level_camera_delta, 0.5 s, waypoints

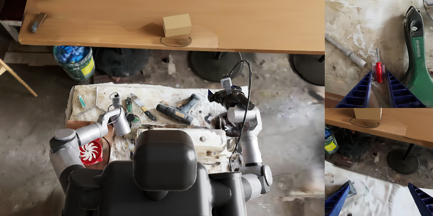R 306 1259 558, -22 61 76, 96 -3 29, 103. L -223 1409 444, -16 90 40, 98 12 13, 29. Camera 1427, 1 94 33, 100 -1 0

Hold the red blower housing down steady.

L495460493500497497502
